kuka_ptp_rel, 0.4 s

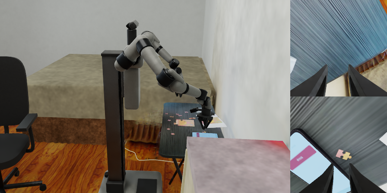R joints -45 36 -65 -81 -37 -8 -65, 495 -136 40, -1 -1 -100, 68 74 -1, 22. L joints -36 85 -62 -118 -35 -11 -53, 357 300 93, 0 -1 -100, -75 67 -1, 30. Torso joints 648. Base. Camera 214 -1732 822, -6 94 -34, 100 6 0

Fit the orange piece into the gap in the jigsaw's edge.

R: PTP_REL {A1 -1.58, A2 -2.94, A3 0.53, A4 7.02, A5 -9.65, A6 -21.53, A7 4.76}
R: GRIP(21.0)
L: PTP_REL {A1 1.40, A2 1.29, A3 1.87, A4 4.85, A5 -6.68, A6 -11.43, A7 5.18}
L: GRIP(29.4)
